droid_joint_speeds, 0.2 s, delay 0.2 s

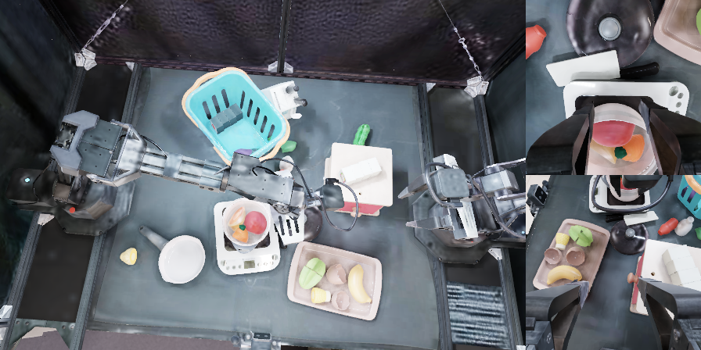R joints 10 -59 47 0 61 2, -37 -263 242, -11 64 -76, 99 16 0, 48. L joints -5 26 -17 3 75 -21, -39 -24 119, 5 -10 -99, -97 -24 -3, 39. Camera -234 21 923, 34 1 -94, 7 -100 2

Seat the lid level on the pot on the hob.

[0.00, 0.00, 0.00, 0.00, 0.00, 0.00, 0.25, 0.10, 0.39, -0.51, -0.12, 0.24, 0.66, 0.41]
